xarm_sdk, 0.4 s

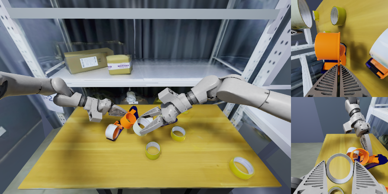R 437 43 216, -3 80 -59, 100 2 -3, 86. L 589 154 138, 23 -80 -55, 3 57 -82, 4. Base. Camera 51 28 648, 82 0 -58, 1 -100 0
right.set_servo_cartesian([436.8, 43.2, 215.8, -177.1, -53.6, 88.7])
right.set_gripper_position(607)
left.set_servo_cartesian([588.6, 154.5, 137.6, -124.0, 9.2, -169.8])
left.set_gripper_position(26)
base.move(0.0, 0.0, 0.0)

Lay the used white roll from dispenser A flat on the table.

right.set_servo_cartesian([394.8, 82.7, 84.9, -177.4, -32.5, 99.9])
right.set_gripper_position(423)
left.set_servo_cartesian([588.6, 154.5, 137.7, -124.1, 9.2, -169.9])
left.set_gripper_position(0)
base.move(-0.1, 0.0, 0.0)
